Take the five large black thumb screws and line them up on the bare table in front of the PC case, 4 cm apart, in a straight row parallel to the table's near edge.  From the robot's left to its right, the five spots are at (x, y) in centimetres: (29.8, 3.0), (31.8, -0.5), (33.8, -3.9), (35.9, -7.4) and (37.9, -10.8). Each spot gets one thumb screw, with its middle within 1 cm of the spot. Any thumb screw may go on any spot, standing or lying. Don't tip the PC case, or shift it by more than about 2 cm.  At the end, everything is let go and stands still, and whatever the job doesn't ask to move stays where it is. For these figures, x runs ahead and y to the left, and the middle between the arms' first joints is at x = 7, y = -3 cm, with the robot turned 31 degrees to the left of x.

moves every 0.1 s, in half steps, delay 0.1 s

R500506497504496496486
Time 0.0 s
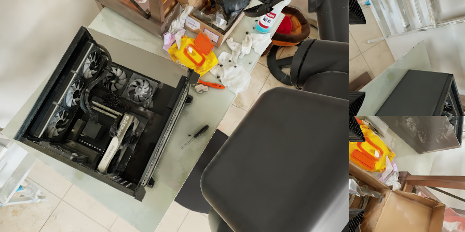C579 R560662388419559505507501600105e620638300 L412659160463558572589500546105e521608119

R502512493509494492486
R503526486516486485476
R505536479524478479482e534476484
R506550469530468471476e541468482
R510560462533460462483
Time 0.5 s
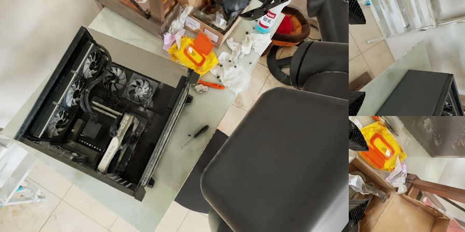C579 R561667386427568506494485599079e624635298 L412659160463558572589500546105e521608119

R508562459533456462476
R508564456530454462483
R508572453523454461476
R506576452520454458483
R505584448513458456477
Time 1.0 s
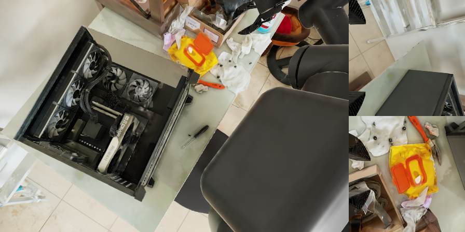C579 R564684376454589505448469580046e631628297 L412659160463558572589500546105e521608119

R505588442508460456484
R502588442502470459486
R501586443498478463492
R496572450496486470500
R495558460496492476500
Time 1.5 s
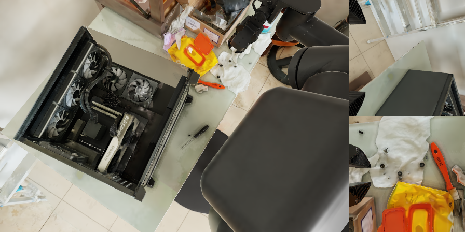C579 R566706364489599501421491561024e631626302 L412659160463558572589500546105e521608119

R493538473497494486500
R496526482499496490500
R502514493500498494500
R496504496
R499500501
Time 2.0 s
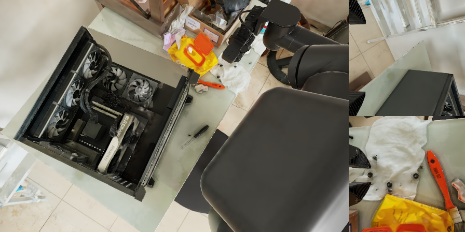C579 R566713359500600500418500558023e629628304 L412659160463558572589500546105e521608119

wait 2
R499512499
R499522499500502500500
R500530497
R500536497499504501500
R500532494
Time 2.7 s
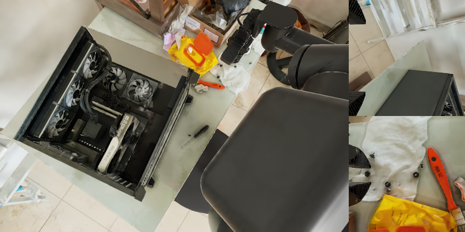C579 R566718359500600500419500559023e628629305 L412659160463558572589500546105e521608119

R501524496
R500516497
R500514497
R499508499500500500477
R500504497500500500477
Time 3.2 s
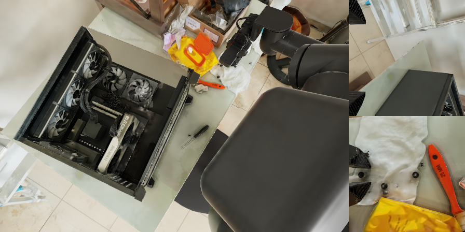C579 R566722359500600500420500559018e627630304 L412659160463558572589500546105e521608119

R499502499500500500486
R500500497500500500490
R500500497500502500490
R500502497500502500490
R501492499
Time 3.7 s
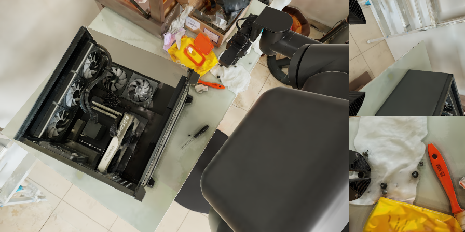C579 R566722359500600500420500560010e627630304 L412659160463558572589500546105e521608119

R501484499
R501470501
R501460501
R500466503
R500476503
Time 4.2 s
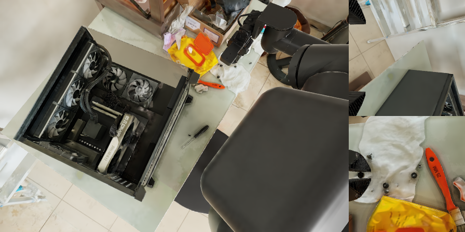C579 R566717358500600500420500560010e628629304 L412659160463558572589500546105e521608119

R501488501
R503494503
R503498503
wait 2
R496496493500496500490
R492496483501490501490
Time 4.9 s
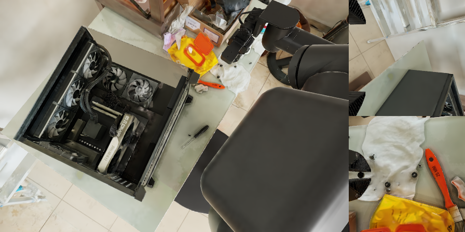C579 R566715358500600500420500560010e629628303 L412659160463558572589500546105e521608119

R482496462501480504490
R475498443503472506490
R466496422504462507490
R457494405504454507490
R453494395504450507490
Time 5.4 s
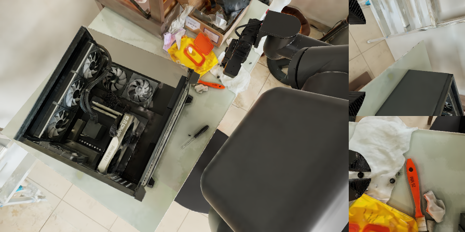C579 R559713346494600503408494538010e632625301 L412659160463558572589500546105e521608119

R449494393507448507490
R448494392508448506490
R446496390507448507490
R443496393508450506490
R442498395510450504490
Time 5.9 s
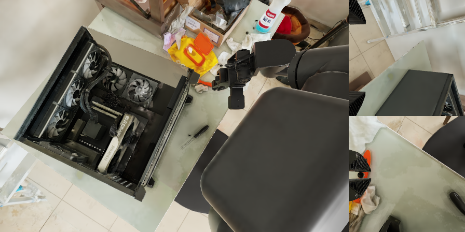C579 R546712321487599508401487492010e634624300 L412659160463558572589500546105e521608119

R434498394510448504490
R433498400511448503490
R428500400511448503490
R425502403511448503490
R424504407511450500490
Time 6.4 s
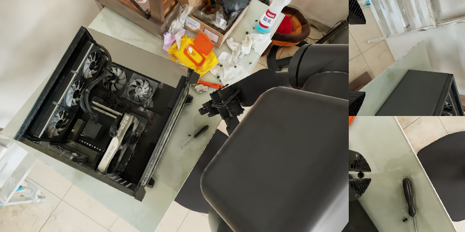C579 R530712296481597512416490447010e624633301 L412659160463558572589500546105e521608119

R425506414511452497490
R425512428510458499490
R429518444510464499490
R442528470507474499490
R451532487503484500490
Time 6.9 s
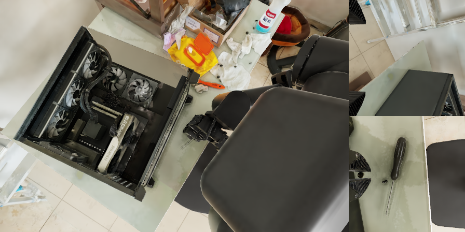C579 R514716278479597514441499419010e604647299 L412659160463558572589500546105e521608119

R467530504503492500490
R477524505
R487516507
R490510504
R494506500500500500514
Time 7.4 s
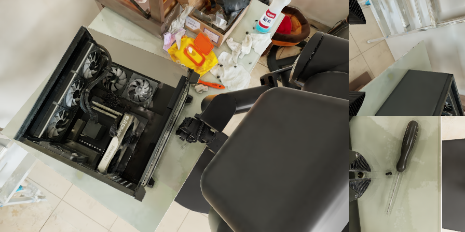C579 R507722279478597514445500416010e597650300 L412659160463558572589500546105e521608119

R497502500500500500513
R499500499500500500510
hold
hold
hold
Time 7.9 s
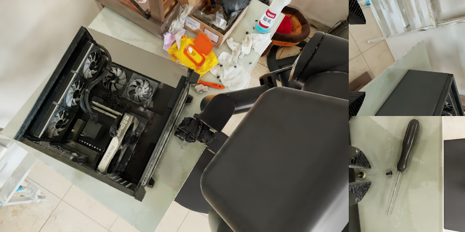C579 R507722279478597514445500416022e597650300 L412659160463558572589500546105e521608119

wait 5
R507490496
R513480490
R527468490497506500500
R538464496496510501500
R546468519493524501500
R553474538489536500500
